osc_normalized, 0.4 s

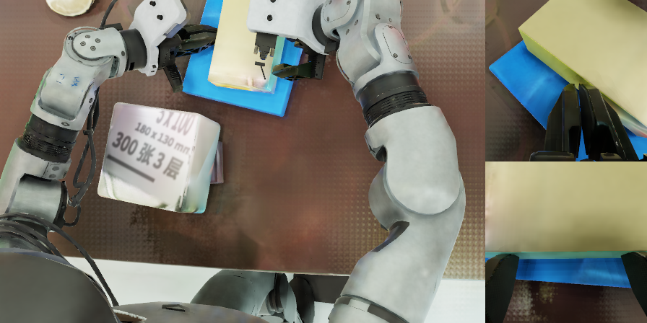R 366 -25 44, 9 68 -73, 99 -13 0, 76. L 373 71 46, 35 -65 -68, -86 -51 5, 3. Camera 149 -198 721, 8 30 -95, 7 -95 -30

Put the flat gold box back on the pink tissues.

[0.001, 0.006, 0.068, 0.004, 0.004, 0.004, -0.82, 0.002, -0.007, 0.065, -0.003, 0.004, -0.001, 0.91]
